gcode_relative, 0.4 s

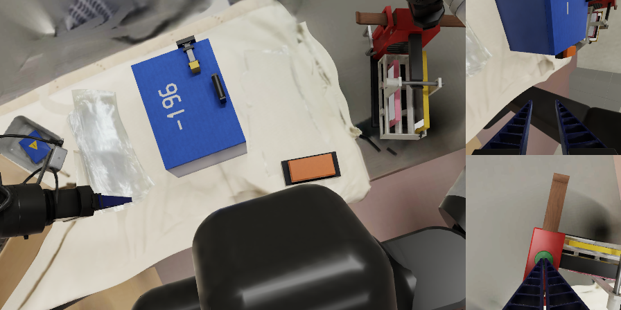R 435 -491 187, -4 -40 -92, -100 9 0, 5. L 253 192 178, -6 -79 -61, -10 -60 79, 36. Camera 125 9 1110, 16 -5 -99, -30 -95 0

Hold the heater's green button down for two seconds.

T1 G91 G1 X0.0 Y0.0 Z0.0 A0.0 B0.0 C0.0 S4.6
T2 G91 G1 X-31.1 Y29.0 Z-12.8 A-5.7 B1.6 C-2.0 S36.2
